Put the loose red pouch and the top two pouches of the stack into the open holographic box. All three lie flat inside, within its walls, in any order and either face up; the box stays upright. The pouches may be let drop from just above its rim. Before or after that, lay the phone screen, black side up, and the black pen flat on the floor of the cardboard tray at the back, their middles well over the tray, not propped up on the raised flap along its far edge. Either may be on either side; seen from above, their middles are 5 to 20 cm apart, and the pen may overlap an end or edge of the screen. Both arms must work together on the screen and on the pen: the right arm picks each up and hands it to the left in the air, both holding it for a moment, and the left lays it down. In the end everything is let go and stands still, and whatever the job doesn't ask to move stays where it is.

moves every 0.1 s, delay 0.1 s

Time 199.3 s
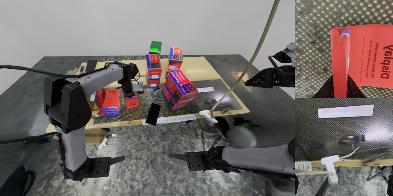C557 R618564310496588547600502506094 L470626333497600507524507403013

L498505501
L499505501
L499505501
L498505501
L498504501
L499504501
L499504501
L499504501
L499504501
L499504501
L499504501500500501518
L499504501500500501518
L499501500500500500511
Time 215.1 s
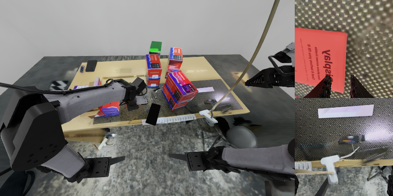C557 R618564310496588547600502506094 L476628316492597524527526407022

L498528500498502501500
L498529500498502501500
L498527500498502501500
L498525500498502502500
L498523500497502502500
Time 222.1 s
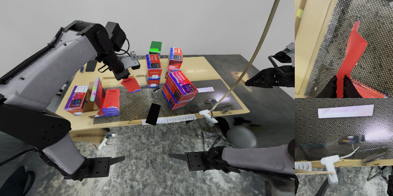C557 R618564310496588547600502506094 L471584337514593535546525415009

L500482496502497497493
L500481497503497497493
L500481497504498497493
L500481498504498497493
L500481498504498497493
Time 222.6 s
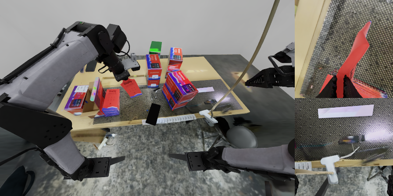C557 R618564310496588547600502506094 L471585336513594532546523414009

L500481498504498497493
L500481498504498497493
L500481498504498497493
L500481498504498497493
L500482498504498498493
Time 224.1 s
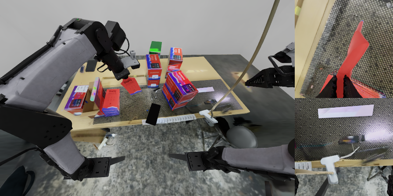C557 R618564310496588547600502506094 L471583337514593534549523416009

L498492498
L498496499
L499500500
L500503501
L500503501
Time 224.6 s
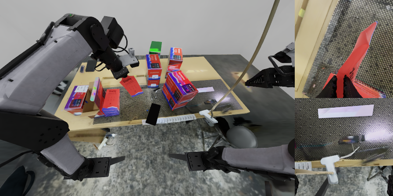C557 R618564310496588547600502506094 L471580336515592536549525417009

L499503501
L499503501
L499503501
L499503501
L499503501
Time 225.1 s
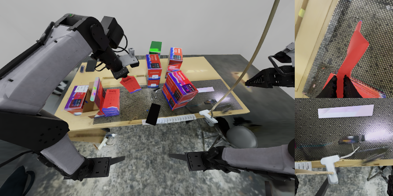C557 R618564310496588547600502506094 L471580336515592536549525417009

L499503501
L499503501
L500503500
L500503500
L499503501
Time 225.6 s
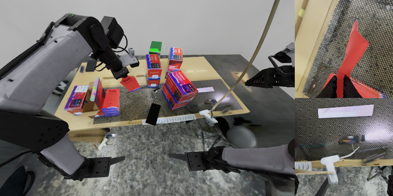C557 R618564310496588547600502506094 L471580336515592536549525417009

L499503501
L499503501
L499503501
L499503501
L499503501
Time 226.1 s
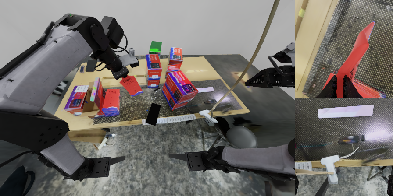C557 R618564310496588547600502506094 L471580336515592536549525417009

L500503500
L500503500
L500503500
L500503500
L500503500
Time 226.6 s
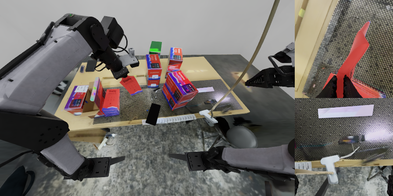C557 R618564310496588547600502506094 L471580336515592536549525416009

L500503500
L500502501
hold
hold
hold
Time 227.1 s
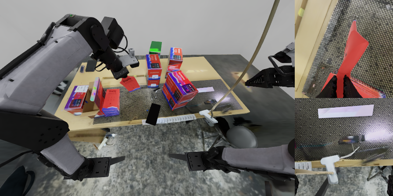C557 R618564310496588547600502506094 L471580336515592536549525416009

hold
hold
hold
hold
hold
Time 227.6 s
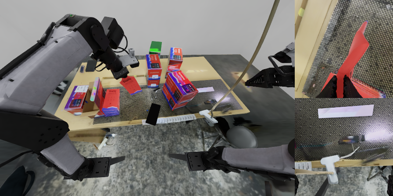C557 R618564310496588547600502506094 L470580336515592536549525416009

hold
hold
hold
hold
hold
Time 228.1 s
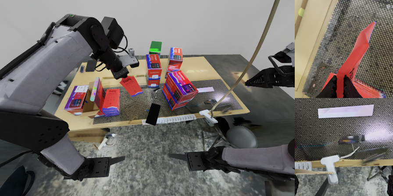C557 R618564310496588547600502506094 L470580336515592536549525416009

hold
hold
hold
hold
hold
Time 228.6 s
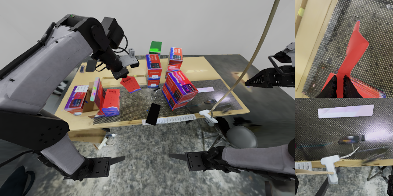C557 R618564310496588547600502506094 L470580336515592536549525416009

hold
hold
hold
hold
hold
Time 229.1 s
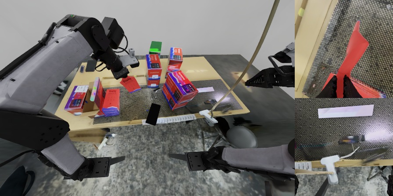C557 R618564310496588547600502506094 L471580336515592536549525416009

hold
hold
hold
hold
hold
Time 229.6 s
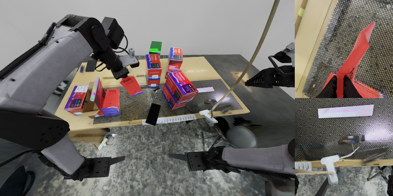C557 R618564310496588547600502506094 L471580336515592536549525416009

hold
hold
hold
hold
hold
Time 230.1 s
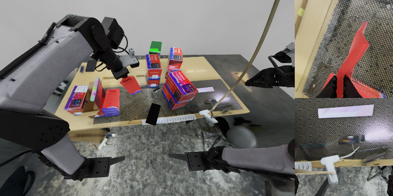C557 R618564310496588547600502506094 L471580336515592536549525416009

hold
hold
hold
hold
hold
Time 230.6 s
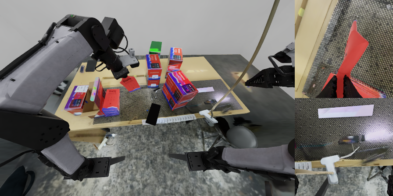C557 R618564310496588547600502506094 L471580336515592536549525416009

hold
hold
hold
hold
hold
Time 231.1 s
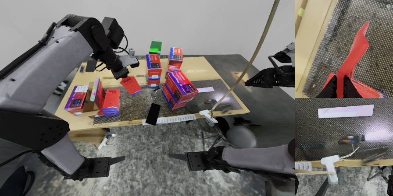C557 R618564310496588547600502506094 L471580336515592536549525416009

hold
hold
hold
hold
hold
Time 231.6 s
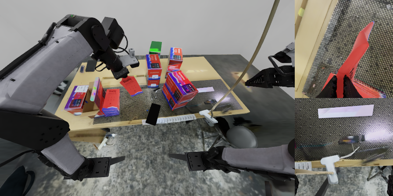C557 R618564310496588547600502506094 L471580336515592536549525416009

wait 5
L495490497502496496493
L490479495504492493493
L483465491507486489493
L478450487511482485493
L476439486514480482493
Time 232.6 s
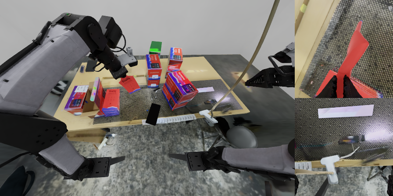C557 R618564310496588547600502506094 L468578335515591538556523421009

L478436487515480480493
L481440490515480479493
L483445491514480479493
L483446491514480479493
L483444491515480479493
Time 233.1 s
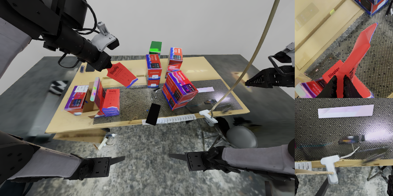C557 R618564310496588547600502506094 L458558330518582555579521443009

L479443490515480479493
L476442490516479479493
L470445489515478481493
L467449486515477483493
L474459489512483487493
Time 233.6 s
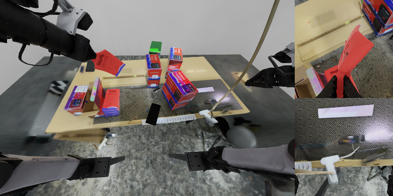C557 R618564310496588547600502506094 L448544326516572568595509469009

L471468487510482489493
L465474486508481490493
L466479486506482492493
L462483482505482493493
L461486480504481494493
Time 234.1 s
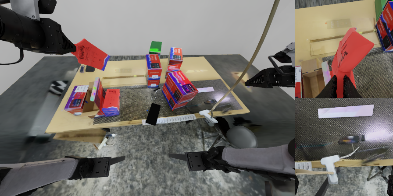C557 R618564310496588547600502506094 L438537323508567574599499490009

L463488481504483495493
L462491480502481494493
L460495479501480494493
L466497482500483495493
L472508482498483493493
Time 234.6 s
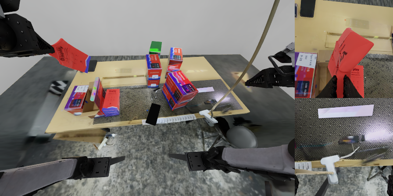C557 R618564310496588547600502506094 L422536317494568573598492516009

L479518482495483492493
L487530485491485491493
L494533489491487491493
L499531492492490492493
L500524493494492494493
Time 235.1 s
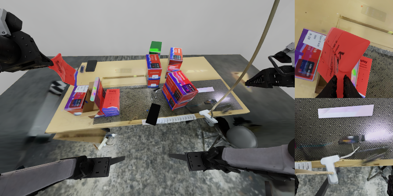C557 R618564310496588547600502506094 L416547314489578562593485535009

L501515493497494496493
L501512493498495497493
L501511494498495498493
L501508494499496498493
L501505495500497499493
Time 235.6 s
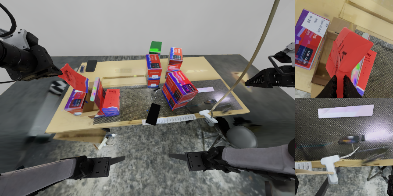C557 R618564310496588547600502506094 L416555313490584554589483543009

L502506495500498499493
L502507495500498499493
L502507495500498499493
L502502496
L502498497
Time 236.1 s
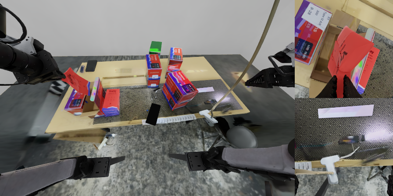C557 R618564310496588547600502506094 L416560312491586549587483547009

L502496497503500501493
L502496497503501501493
L501496497503501501493
L501496497503501501493
L501496497503501501493
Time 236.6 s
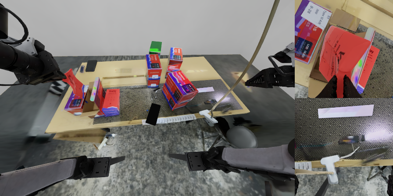C557 R618564310496588547600502506094 L416560312491587549586482547009

L501496497503501501493
L501496497503501501493
L501496497503500501493
L501495498503501501493
L501495500503500501493
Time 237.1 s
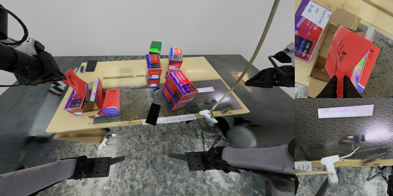C557 R618564310496588547600502506094 L416560311491587549586482547009

L500496501503500501493
L500497501
L500497501
L500496501
L500496502503500501493
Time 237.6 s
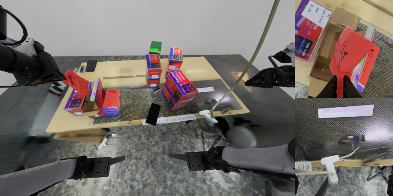C557 R618564310496588547600502506094 L417560311491587549586482547009

L500495502503500501493
L500496502503500501493
L500495502503500501493
L500496502503500501493
L500496502503500501493
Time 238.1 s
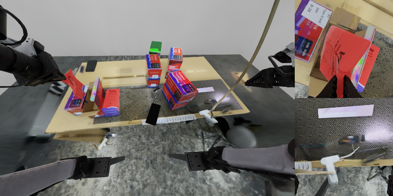C557 R618564310496588547600502506094 L417560311491587549586482547009

L500496502503500501493
L500496502503500501493
L500496502503500501493
L499496502503500501493
L499496502
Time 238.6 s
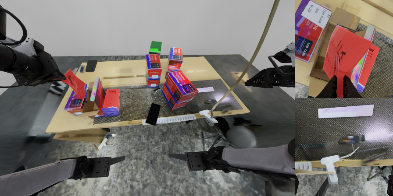C557 R618564310496588547600502506094 L417559311491586550587482547009

L499497502
L499499502
L499499502
L499499502
L499499502
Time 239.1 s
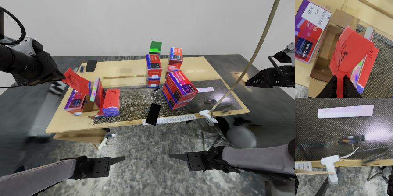C557 R618564310496588547600502506094 L417559311490586551587482547009

L500499502
L500499502
hold
hold
hold
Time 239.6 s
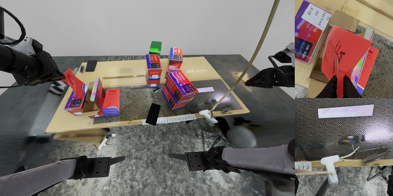C557 R618564310496588547600502506094 L417559311490585551587482547009

hold
hold
hold
hold
hold
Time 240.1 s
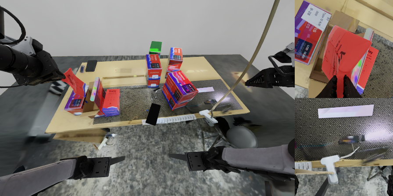C557 R618564310496588547600502506094 L417559311490585551587482547009

hold
hold
hold
hold
hold
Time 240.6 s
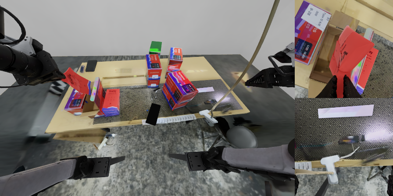C557 R618564310496588547600502506094 L417559311490585551587482547009

hold
hold
hold
hold
hold
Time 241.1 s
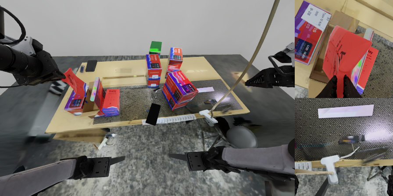C557 R618564310496588547600502506094 L417559311490585551587482547009

hold
hold
hold
hold
hold
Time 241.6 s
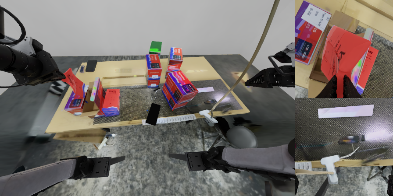C557 R618564310496588547600502506094 L417559311490585551587482547009

hold
hold
hold
hold
hold
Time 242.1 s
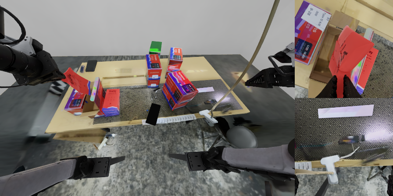C557 R618564310496588547600502506094 L417559311490585551587482547009

hold
hold
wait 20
L501515498499499499493
L502529496498498498493
L503530495497498498493
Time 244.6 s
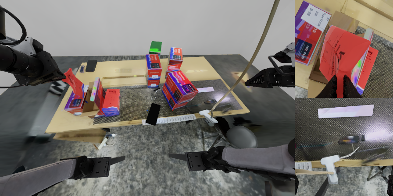C557 R618564310496588547600502506094 L417561311490585551586482547009

L503531495499497497493
L504532497501495497493
L504540494500494496493
L503529495502489493493
L500517497505484490493
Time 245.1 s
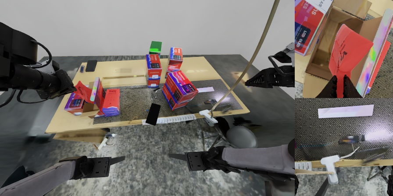C557 R618564310496588547600502506094 L418576308491588546583481552009

L499508497507480487493
L499507494507477486493
L500508493506476484493
L500510492506476483493
L500511492506476483493
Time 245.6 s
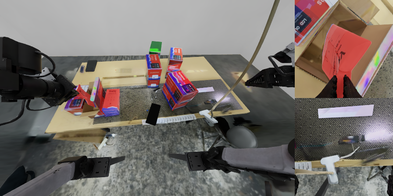C557 R618564310496588547600502506094 L419579306491586551566467568009

L500511492506476483493
L500510493506476483493
L500510493505476483493
L500511493505476482493
L499511493505476482493
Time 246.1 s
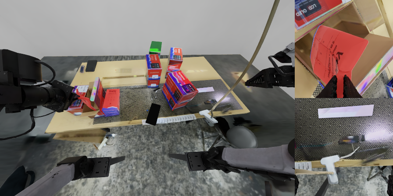C557 R618564310496588547600502506094 L419582303491583555540453579009

L499511492505476483493
L499511492505476483493
L499512492505476484493
L499513492505477484493
L498522495504482488493
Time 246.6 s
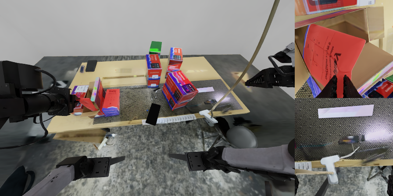C557 R618564310496588547600502506094 L419585301491581558503442581009

L498530497504487492493
L497537502503491495493
L497536506504494497493
L495531520503496498493
L493529530502497499493
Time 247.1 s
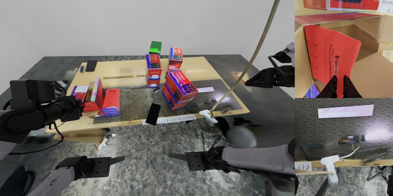C557 R618564310496588547600502506094 L419595300490579560487439578009

L493519527
L493521529500499500493
L492524529
L493521523
L494521523497500500493
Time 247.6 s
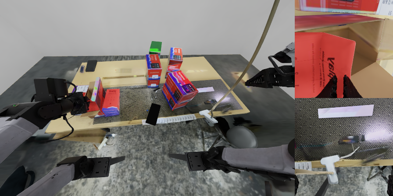C557 R618564310496588547600502506094 L417603311489578561485438577009

L494518521497500500493
L494517523496500499493
L494511519
L495506517
L496505515
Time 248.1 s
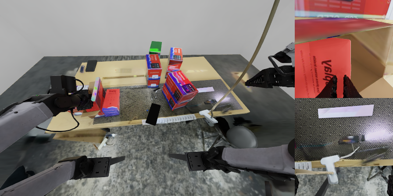C557 R618564310496588547600502506094 L416610319489581558484441580009

L496506514499501500493
L496507512
L496506511498501499493
L496507510
L496507510
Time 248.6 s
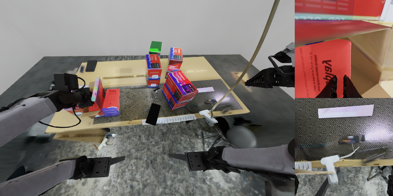C557 R618564310496588547600502506094 L415611323489581557484441579009

L497507508
L498506506
L498504504
L498504503
L499504502
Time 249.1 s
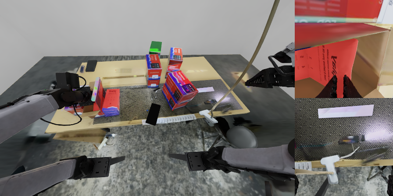C557 R618564310496588547600502506094 L414612325489581557484442579009

L499504502
L499504501498502499493
L499504501498502499493
L499505501497502499493
L499505501497502499493
L499506500497502499493
L499507499497502499493
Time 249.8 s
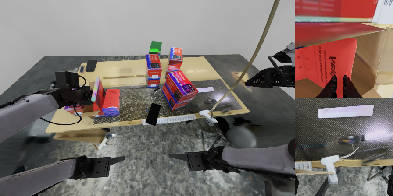C557 R618564310496588547600502506094 L414611326489581558484441579009

L499507498497502499493
L499507498497502499493
L500495492
L501482486498502500493
L502464476499502500493
L504450467500502500493
L506447456498504502493
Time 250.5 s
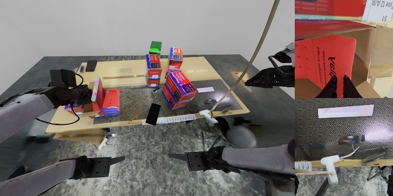C557 R618564310496588547600502506094 L414604324488579560484439577009

L508455448494506503493
L508471446490507504493
L509481448488509504493
L506495461488507504493
L504504473489506503493
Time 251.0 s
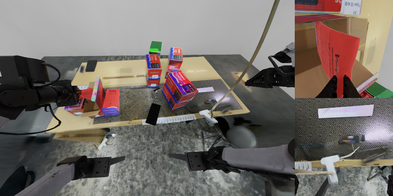C557 R618564310496588547600502506094 L416583311488576564488435575009

L503510483490505502493
L502509487492504501493
L502507490494503501493
L502505492495503501493
L502505493495503501493
